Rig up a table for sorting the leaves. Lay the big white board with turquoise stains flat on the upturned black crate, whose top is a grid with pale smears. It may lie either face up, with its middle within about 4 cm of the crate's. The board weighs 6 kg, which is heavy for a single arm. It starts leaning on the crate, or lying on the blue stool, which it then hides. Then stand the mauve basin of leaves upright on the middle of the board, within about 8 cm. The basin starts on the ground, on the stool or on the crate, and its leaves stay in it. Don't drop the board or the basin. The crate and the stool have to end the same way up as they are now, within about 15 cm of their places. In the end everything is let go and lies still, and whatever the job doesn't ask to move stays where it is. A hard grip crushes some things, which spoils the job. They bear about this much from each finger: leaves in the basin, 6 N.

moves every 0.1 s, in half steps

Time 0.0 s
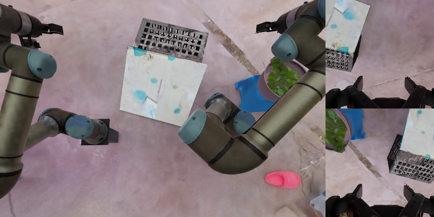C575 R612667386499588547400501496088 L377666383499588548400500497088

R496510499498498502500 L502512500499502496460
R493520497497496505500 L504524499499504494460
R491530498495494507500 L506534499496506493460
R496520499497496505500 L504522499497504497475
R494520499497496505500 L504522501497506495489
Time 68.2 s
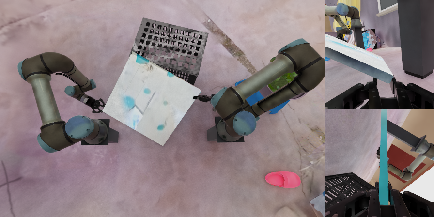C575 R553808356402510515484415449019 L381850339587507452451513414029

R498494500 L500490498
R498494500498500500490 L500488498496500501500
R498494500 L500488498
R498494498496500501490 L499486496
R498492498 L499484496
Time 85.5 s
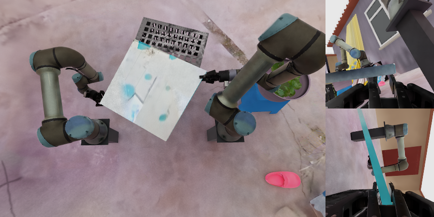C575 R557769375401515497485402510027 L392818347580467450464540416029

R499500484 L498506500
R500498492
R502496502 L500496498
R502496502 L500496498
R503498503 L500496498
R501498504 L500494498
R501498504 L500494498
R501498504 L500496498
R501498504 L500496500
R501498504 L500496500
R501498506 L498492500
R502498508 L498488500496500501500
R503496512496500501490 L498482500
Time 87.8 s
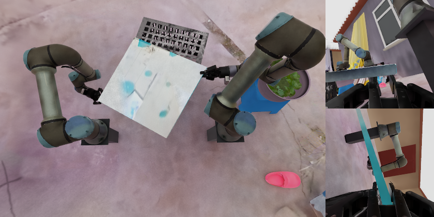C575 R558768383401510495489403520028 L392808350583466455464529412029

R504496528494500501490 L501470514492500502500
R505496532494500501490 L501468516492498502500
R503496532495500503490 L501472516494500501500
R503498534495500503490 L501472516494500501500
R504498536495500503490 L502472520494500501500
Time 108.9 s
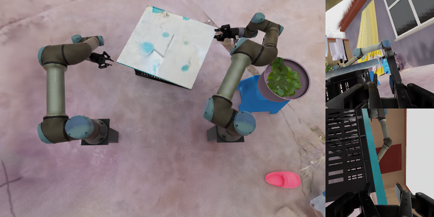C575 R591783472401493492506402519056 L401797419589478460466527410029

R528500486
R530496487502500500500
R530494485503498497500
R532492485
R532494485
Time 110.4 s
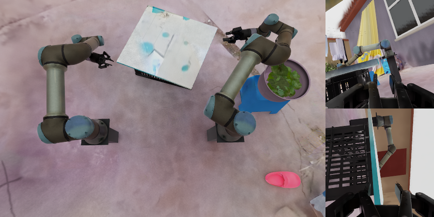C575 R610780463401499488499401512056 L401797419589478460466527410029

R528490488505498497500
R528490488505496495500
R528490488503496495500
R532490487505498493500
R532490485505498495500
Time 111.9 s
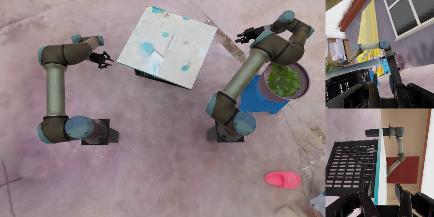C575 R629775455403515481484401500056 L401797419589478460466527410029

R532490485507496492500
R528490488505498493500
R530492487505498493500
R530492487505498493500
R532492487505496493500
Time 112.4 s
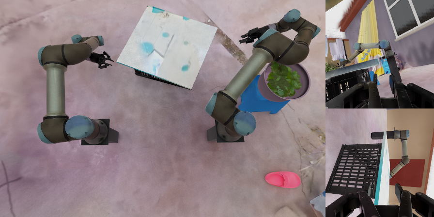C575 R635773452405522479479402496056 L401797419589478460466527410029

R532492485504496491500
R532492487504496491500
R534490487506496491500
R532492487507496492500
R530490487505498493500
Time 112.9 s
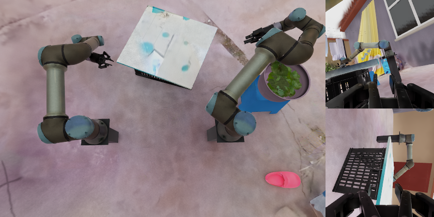C575 R642771449407529477473404491056 L401797419589478460466527410029

R528492488505498493467
R530492487504498491467
R532492487506496491467
R532492485504496491482
R532492487504496491500
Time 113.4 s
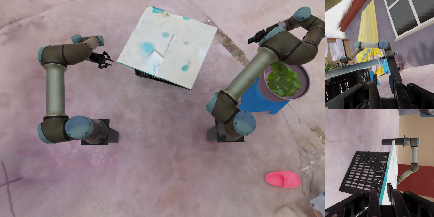C575 R649770446410536476467407487022 L401797419589478460466527410029

R534492487504496489500
R532492487504496491500
R528492488504498491500
R528492488505498493500
R530492487504498491500
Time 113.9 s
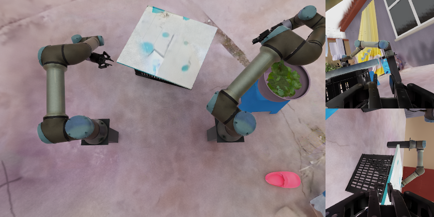C575 R655768444413543475461410483022 L401797419589478460466527410029

R534492487504496491500
R534492487506496489500
R534492487506496491500
R532492487506496491500
R532492487504496491500
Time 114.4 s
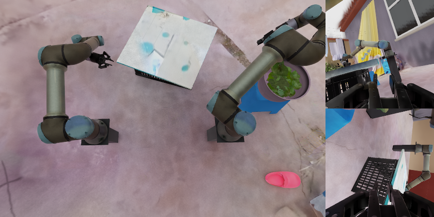C575 R662767441418550474455414477022 L401797419589478460466527410029

R528492488504498491500
R530492487504498491500
R530492487504498491500
R534492487504496491500
R532492487504496491500
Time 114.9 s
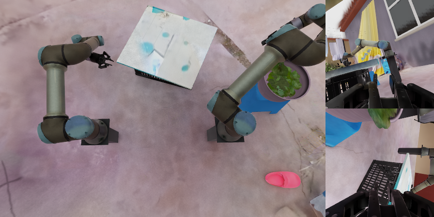C575 R669766439422557474449418473022 L401797419589478460466527410029

R532492487504496491500
R532490487504496489500
R532492485504496491500
R530492487504496491500
R530492487504498491500
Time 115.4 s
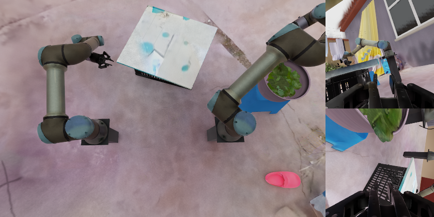C575 R675764436427563473444423469022 L401797419589478460466527410029

R530492487504498491500
R532492485504496491500
R532492487504496491500
R532490487504496491500
R532490487506496491500
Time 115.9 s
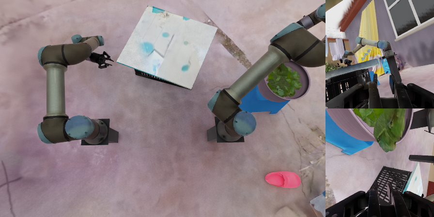C575 R682762434433569473440428465022 L401797419589478460466527410029

R532492485506496491500
R528494486504496491500
R530492485502496491500
R530492485504496491500
R532492485504496491500
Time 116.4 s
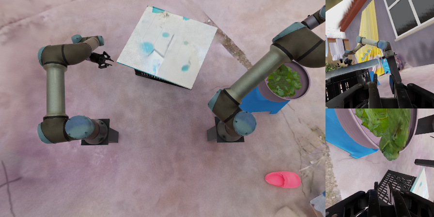C575 R688761431439574474437433461022 L401797419589478460466527410029

R532492485504496491500
R532492485504496491500
R534490485506496491500
R532492485504496491500
R528492486505496493500
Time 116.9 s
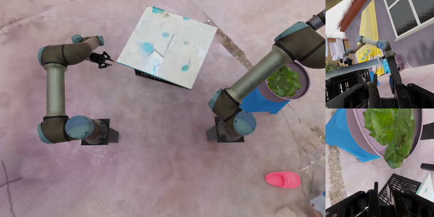C575 R695759428445580475433440456022 L401797419589478460466527410029

R528494486503496493500
R529494484505496493500
R531494483504494491500
R531492481504494491500
R531492483504496491500
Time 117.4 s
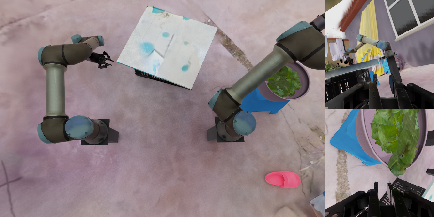C575 R702758425452584475432446451022 L401797419589478460466527410029

R531494481504496491500
R531494483504496491500
R527494484503496493500
R527494484503496493500
R526496480503496493500
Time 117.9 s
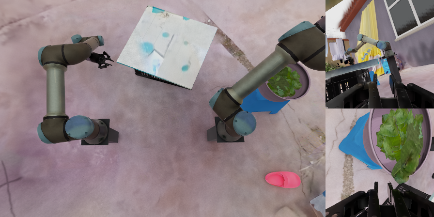C575 R708757421458587476430452447022 L401797419589478460466527410029

R530498477505494493500
R530498477505496493500
R530496479505496493500
R528496480502496491500
R528496480502494491500
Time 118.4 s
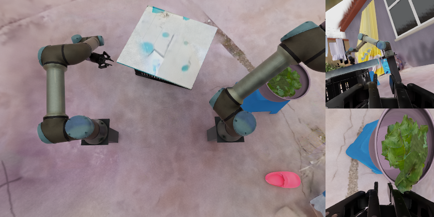C575 R714757417464590477430457443022 L401797419589478460466527410029

R524498480503496493500
R524498480503496495500
R526500478503498495500
R528500476503496493500
R528500476503498493500
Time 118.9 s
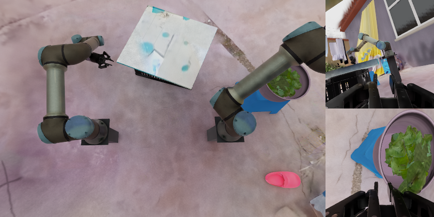C575 R720757413469593478430462440022 L401797419589478460466527410029

R526500476503496493500
R524500478503498493500
R522500479503498493500
R521500481503498495500
R517500484501498496500
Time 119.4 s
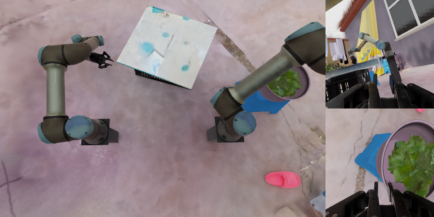C575 R725757409474594480429467438022 L401797419589478460466527410029

R515504485
R514506487501500496500
R512506487
R510506488
R510504488500498498500
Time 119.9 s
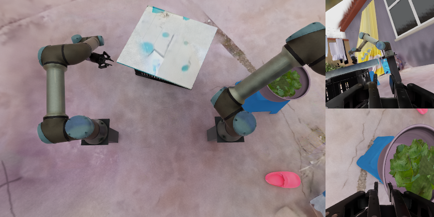C575 R727758406476595480429469437022 L401797419589478460466527410029

R508506488
R506504491502498498500
R507502492
R507502492
R507504492500500498500
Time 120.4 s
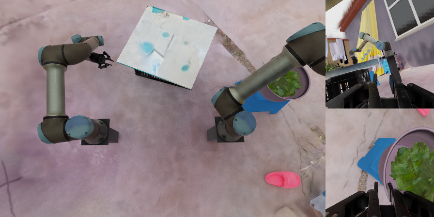C575 R729759405477595480429470436022 L401797419589478460466527410029

R507504492
R505504493
R505502493
R505502493
R505502493502500498500
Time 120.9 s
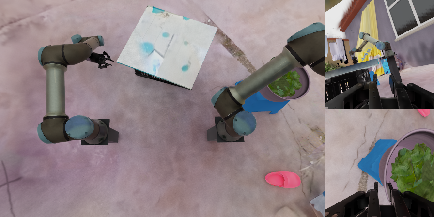C575 R730760404478596480429471436022 L401797419589478460466527410029

R505502493
R505502493
R505502493
R505502493
R505504493
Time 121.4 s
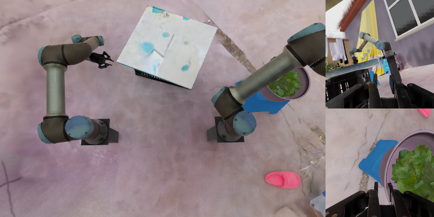C575 R730760403479596481429472436022 L401797419589478460466527410029

R505504493
R503504495
R501504496
R502504498
R502504498
hold
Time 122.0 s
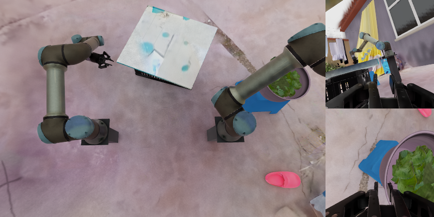C575 R731761403479596481429472436022 L401797419589478460466527410029

hold
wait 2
R497510497
R494522493
R492532490
R492532491
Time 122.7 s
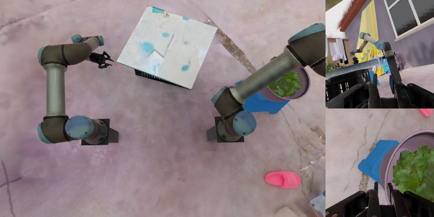C575 R730764401479596481429472436022 L401797419589478460466527410029

R492526493
R495520495
R495512497
R497512497
R495512497
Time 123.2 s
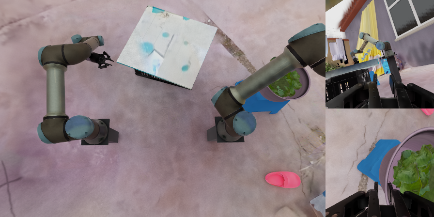C575 R729768401479596481429472436022 L401797419589478460466527410029

R497512497
R495512497
R498512498
R496512499
R500508500
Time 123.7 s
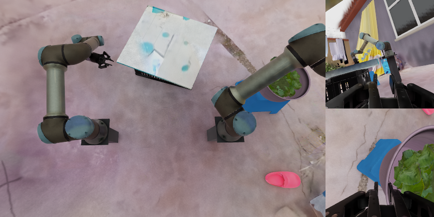C575 R729771400479596481429472436022 L401797419589478460466527410029

R502504502
R505500505
R506498507
R503502505
R500506502
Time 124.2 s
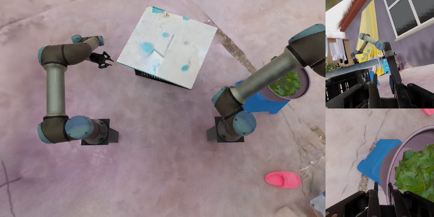C575 R730771401479596481429472436023 L401797419589478460466527410029

R498508500
R496510499
R496510499
R496512499
R496512499
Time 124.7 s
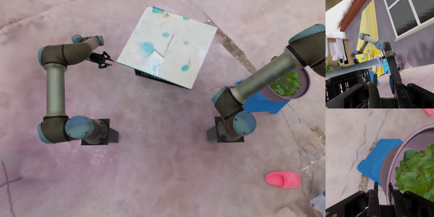C575 R729773400479596481429472436023 L401797419589478460466527410029

R496512499
R496512499
R496510499
R496508499
R496508499
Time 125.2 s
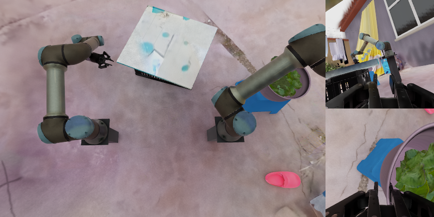C575 R729775400479596481429472436023 L401797419589478460466527410029

R498508498
R498508498
R496508499
R496510499
R496508499
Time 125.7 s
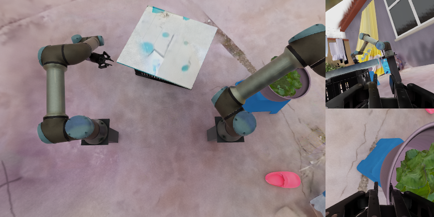C575 R729776400479596481429472436023 L401797419589478460466527410029

R496508499
R496508499
R498506498
R498508498
R498508498
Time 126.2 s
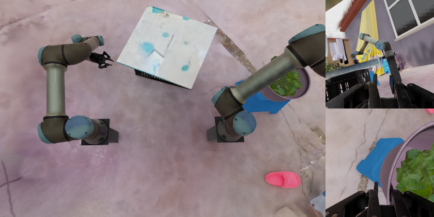C575 R728777400479596481429472436023 L401797419589478460466527410029

R498508498
R498508498
R496508499
R498506498
R498504498
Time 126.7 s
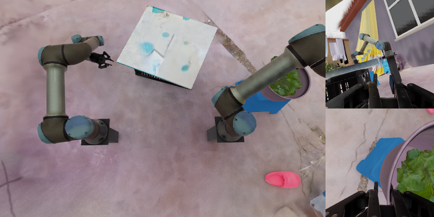C575 R728778400479596481429472436023 L401797419589478460466527410029

R498504500
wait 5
R495500497500500498491
R491500494500500498491
R488494490500500500478
R488488492500500500486
R493482495500500500487
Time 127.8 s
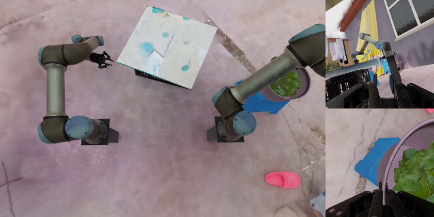C575 R726777398479596481429472436004 L401797419589478460466527410029

R498480500
R500476502
R501472504
R500470502
R500472502
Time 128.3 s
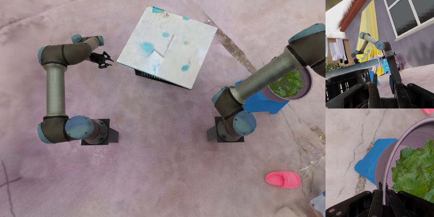C575 R726773398479596480429472436004 L401797419589478460466527410029

R500480502
R503486503
R500492502
R500492502
R498494502
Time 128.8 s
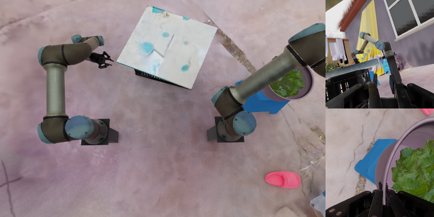C575 R726772398480596480429472436004 L401797419589478460466527410029

R500494502
R500496502
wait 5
R492484502
R487470505
R454452516
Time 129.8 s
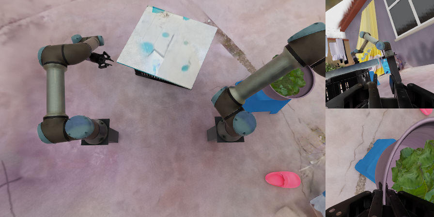C575 R725767399480596481429472436004 L401797419589478460466527410029

R428450526
R427462524
R452480516
R469492509
R470490511
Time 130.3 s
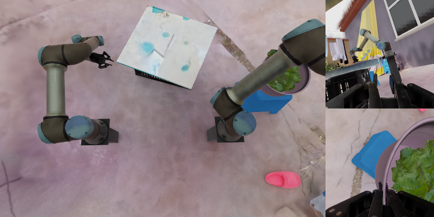C575 R713760403480596481429472436004 L401797419589478460466527410029

R469492509500502500497
R469492509
R469492509
R471492508
R471494508
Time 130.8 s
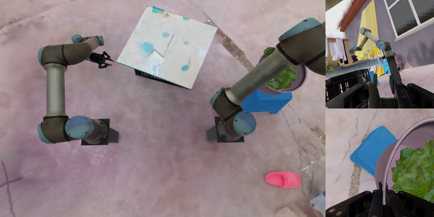C575 R706758405480596481428473436004 L401797419589478460466527410029

R471494508
R469494509500502502497
R467494509
R467494509
R468494511
